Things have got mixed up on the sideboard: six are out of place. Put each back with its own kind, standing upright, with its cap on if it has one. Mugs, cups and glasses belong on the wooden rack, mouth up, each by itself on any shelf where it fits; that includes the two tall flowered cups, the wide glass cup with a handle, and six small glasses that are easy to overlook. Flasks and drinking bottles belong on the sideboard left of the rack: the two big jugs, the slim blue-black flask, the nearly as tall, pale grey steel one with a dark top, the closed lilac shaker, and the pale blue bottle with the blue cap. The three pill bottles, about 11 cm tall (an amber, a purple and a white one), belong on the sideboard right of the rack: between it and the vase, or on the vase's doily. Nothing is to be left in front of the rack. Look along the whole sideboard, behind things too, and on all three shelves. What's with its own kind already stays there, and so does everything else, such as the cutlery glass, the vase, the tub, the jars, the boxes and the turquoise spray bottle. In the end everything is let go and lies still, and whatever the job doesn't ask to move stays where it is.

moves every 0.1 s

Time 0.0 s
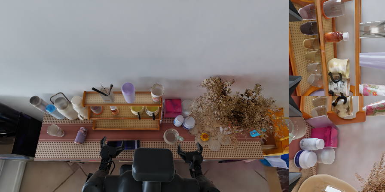C566 R561785296490528595600501510107e566740162 L450784304521526594598498479106e427742171

L489504500501500501500
L477509500502499502500
L468512499501499502494e472496506
L466511499501499500494e465493508
L466511498501500501493
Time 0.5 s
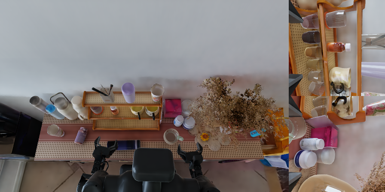C566 R561785296490528595600501510107e566740162 L437787304519523595598499481101e418741173

L465511497500498501500
L464509498e483495505
L464507498500498501500e481495506
L465508497
L465508497500498501500
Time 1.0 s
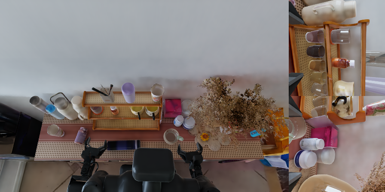C566 R561785296490528595600501510107e566740162 L420791304516523596599499484099e412739175

L464508498
L464507498501498501500
L463506499
L463506499501498500500
L464506499501498500500
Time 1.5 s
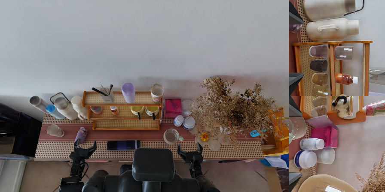C566 R561785296490528595600501510107e566740162 L404795303514522597599499486099e409741178

L464506498501498501500
L464506499501497501500
L463506499
L464505499501498500500
L463505499
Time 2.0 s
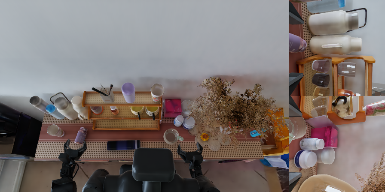C566 R561785296490528595600501510107e566740162 L384798302510521597599499490099e406744182

L464505499501498501500
L463505500501497501500
L464505500
L464505500501498501500
L463505500
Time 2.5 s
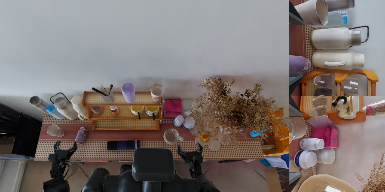C566 R561785296490528595600501510107e566740162 L366802302507520598600500493099e402748188

L463505500501498500500
L465503501502497500500
L468503501502498501500
L481501501
L486500502
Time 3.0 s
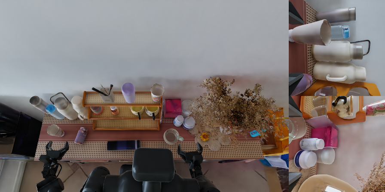C566 R561785296490528595600501510107e566740162 L353804302504518598600500496099e399752195

L487501501500499500500
L484501501
L485501501
L491500502
L492500502501499500500
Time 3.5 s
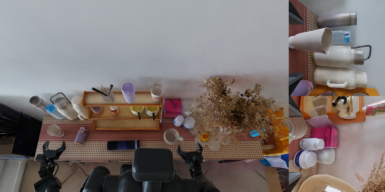C566 R561785296490528595600501510107e566740162 L347805303503519598600500497099e398753198

L491501501
L490501501
L494500501
L495500501
L494500501
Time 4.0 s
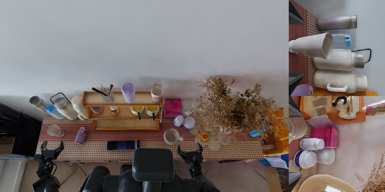C566 R561785296490528595600501510107e566740162 L344806303503518598600500497099e397755201

L493500501
L493500501501499500500
L496500501
hold
hold
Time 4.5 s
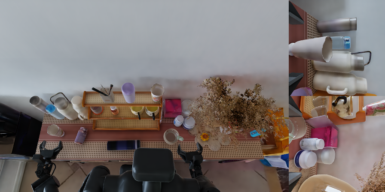C566 R561785296490528595600501510107e566740162 L342806303502517598600500498099e396756203

hold
L500502509
L500504518
L501504526
L501504529
L500503529
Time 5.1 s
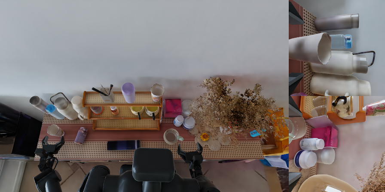C566 R561785296490528595600501510107e566740162 L342808313502518598600500498099e395758209

L499503527
L499501518
L500501513
L499502511
L499501508500500500460
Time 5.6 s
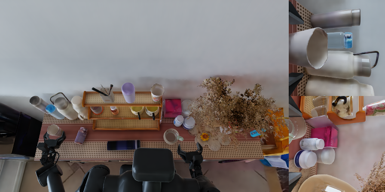C566 R561785296490528595600501510107e566740162 L343809320502517598600500498099e394760214

L499500504500500500460
L500500501500500500460
L500500500500500500460
L500500500500500500460
L500500500500500501460
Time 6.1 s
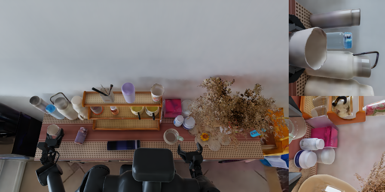C566 R561785296490528595600501510107e566740162 L342809321502517599600500498067e394760215

L500500500500500501460
L500496500
L500491500
L501483501
L502478502500501500490
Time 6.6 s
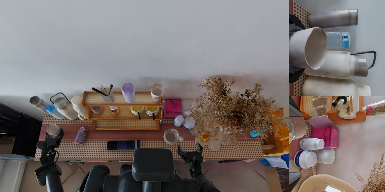C566 R561785296490528595600501510107e566740162 L343805322502518598600499498067e393759213

L502485501
L501494500
hold
L500498500
L499498500
L499498500
L500498500
hold
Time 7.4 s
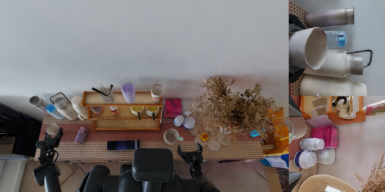C566 R561785296490528595600501510107e567740163 L344803322503518598600500497067e392757211

hold
hold
hold
R491507504502496500489 L505488503500502500490
R482514507505492500489 L512477506500503500490
R473513508505489500479e534518518 L516470508500505501490
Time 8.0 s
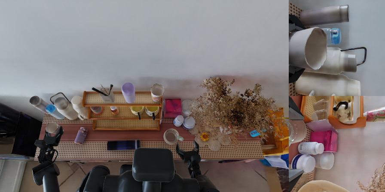C566 R556788298484524596599500517096e569744165 L347797323505517598600500495067e391754208

R467508509503487501485e542516520 L518471507500505501490
R462501508502485501484 L517472507500505500490
R463498508501487500490 L519472507499506500490
R464495507501488500494 L518472507499505501490
R463492507502487501500e517515519 L519471508500505500490
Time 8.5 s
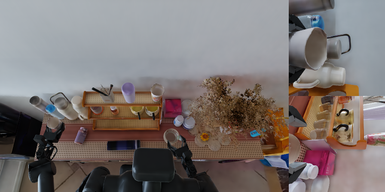C566 R539789302462522590592500539077e582752173 L356782327514517598599500486067e388746203

R463491507502487501500e516516521 L519472508500505500490
R463490506501487501500 L518472508499505501490
R464488506501488501500 L518472508499505500490
R465488506502488500500 L519471508500506500490
R464487506502488500500 L519472508500506501490
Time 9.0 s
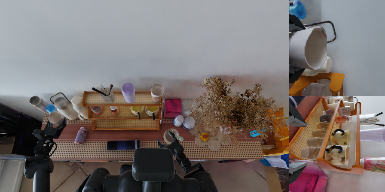C566 R521785305443521579581500558077e587760184 L365767331522517596597500477067e385739201

R465486506501488501500 L519472509500505501490
R465485505502489501500 L519471509500505500490
R465485505502489501500 L519471509500505500490
R464486504501489501500 L519472508500505501490
R465484505502489501500 L520472508500506501490
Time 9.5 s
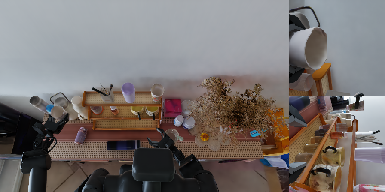C566 R503780308428520566568501573077e586770197 L375753335530517594595500469067e383734201

R465484505502490501500 L519472509500506500490
R465485506501491500500 L519471509500505500490
R465485505501491500500 L520471509500505500490
R465484505502492501500 L520471510500505501490
R465486506501494501500 L520472510500505501490
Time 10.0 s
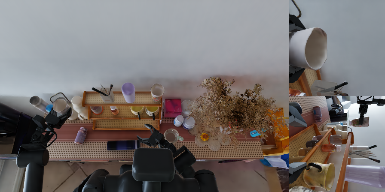C566 R486773311419519555556500583077e580778213 L385739339539517591592499461067e380729204

R465487506500495500500 L521472510500506501490
R465487507501496500500 L521474511500506501490
R464489509 L522474512500505500490
R465493512e480506533 L524476513500505500490
R466495513500500500500e481504534 L525478514501506501490
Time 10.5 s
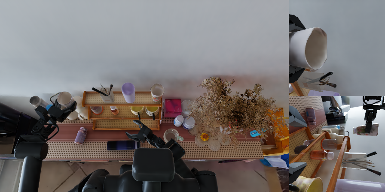C566 R470769315417519552553501585077e570783226 L395727344546518587588499453067e376726210

R468499517501503500500 L527484516501506501490
R468501519501505500500 L529489518500505500490
R473506518500506500500e481500520 L529500519500505500490
R477507519500507501500e487499520 L528508520500504500490
R484508516500505500500 L520515517
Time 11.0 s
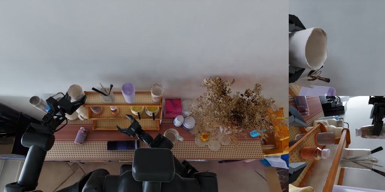C566 R457772326423519561562500579077e560783238 L410725353553517583584500446067e372722221

R489506511500504500500 L515516512
R493505511501505500500 L509515509
R494507511500505500500e503498516 L507514507
R495507511500504501500e507497520 L505513507
R497507513502504500500 L504514506
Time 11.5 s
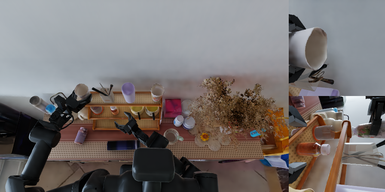C566 R454774333428518567569500573077e559783243 L414731357553517583584500446067e371721226

R498505507 L503509504
R498504505500502500500e505497513 L502508503
R500503507500503500500e508497517 L502507503
R500505508 L502509503
R499502505 L501507502
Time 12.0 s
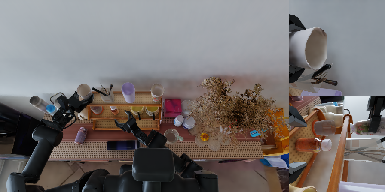C566 R454776336431518570572500570077e560782248 L416734358554517583584500446067e371721228

R500501502 L500507501
Re509496513 L499507500
Re511495516 L499509500
L499508500
L499505500500501500529
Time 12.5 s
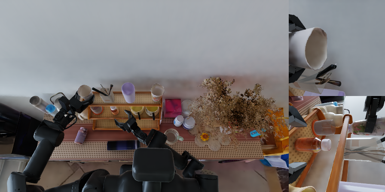C566 R454776336431517570571500570077e563781251 L416737358554517583584500445068e371721228

L499502501500501500529
L499502501499500501525
L500503500499500501508
hold
hold
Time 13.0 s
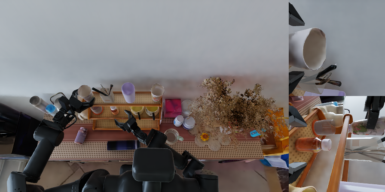C566 R454776336431518570571500570077e563781252 L416737359554517582584500445094e371721228

hold
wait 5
R492502507 L494498490
R485504514 L488496480
R484502514 L483494475
R487501512e495493520 L483494475
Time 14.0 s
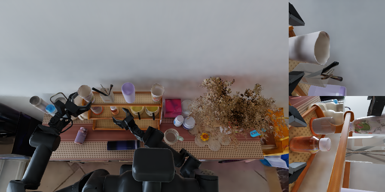C566 R449778341431518570572501570077e559780255 L411736351555518582583500444094e373723221

R493500506e502493520 L489496485
R494500507 L493497489
R491501508 L494498488
R489501509 L492497487
R489501509e495491518 L492497488
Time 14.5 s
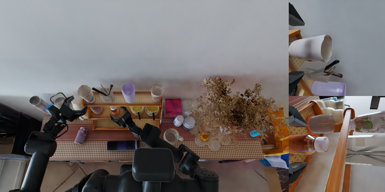C566 R445779345431518570572501570077e557777262 L407735345554518582583500445094e375725213

R493500506e501491519 L495498493
R495500506 L496499493
R494501506 L496499492
R493501505 L495499492
R495499503e501492513 L497499495
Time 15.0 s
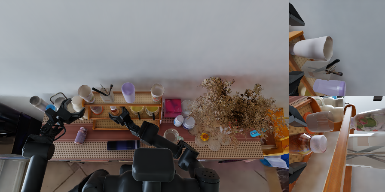C566 R442780348431518570572501570077e556774267 L405734342554518582584500445094e376726210

R497499501e505492515 L497499495500500500509
L497499494500500500509
L496499493500499500507
L497498494
Re503496507 L498499496
